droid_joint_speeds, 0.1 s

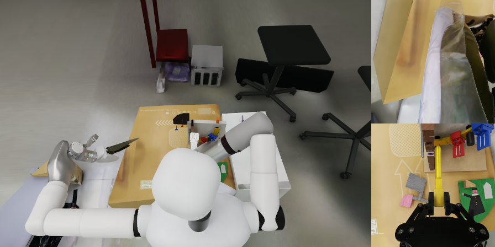R joints 116 2 -124 -118 131 45 -62, 374 -15 173, 62 -7 -78, -11 -99 0, 16. L joints -38 85 55 -82 -31 0 -66, 384 417 113, 19 -48 -86, 19 -84 51, 70. Camera -160 33 1250, 56 -1 -83, -4 -100 -1

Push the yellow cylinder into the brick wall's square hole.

[-0.01, -0.07, 0.03, 0.06, 0.06, 0.01, -0.02, 1.00, 0.00, 0.00, 0.00, 0.00, 0.00, 0.00, 0.00, 0.00]
